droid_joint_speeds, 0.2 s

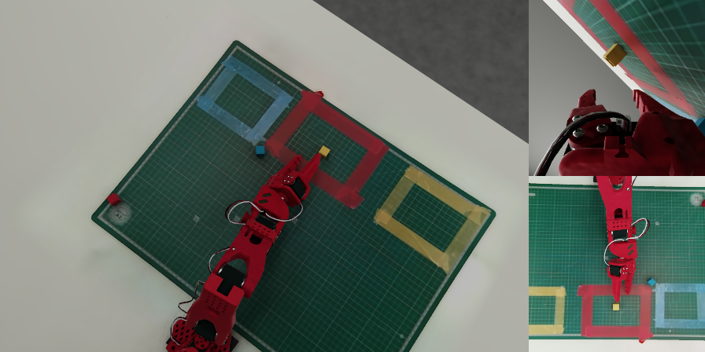R joints -9 34 19 -33 -41, 345 47 46, 93 14 -34, -34 65 -68, 35. Camera 161 -4 749, 16 13 -98, 61 -79 0

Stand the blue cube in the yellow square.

[-0.17, -0.20, 0.35, -0.12, 1.97, 0.69]
